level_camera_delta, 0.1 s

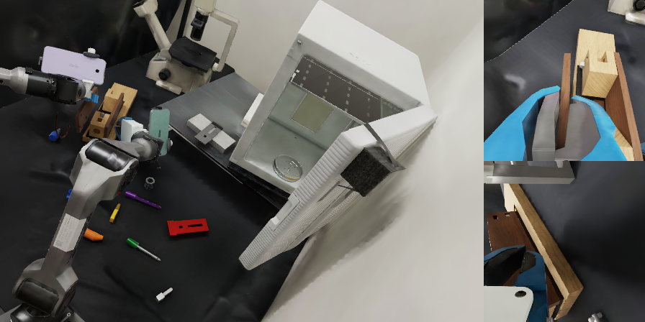R -126 809 873, -33 57 75, 24 82 -52, 0. L -242 754 911, -1 59 80, 99 -10 9, 9. Camera 867, 26 66 71, 93 -37 0

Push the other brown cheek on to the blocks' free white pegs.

R500500500 L511499521511503510491
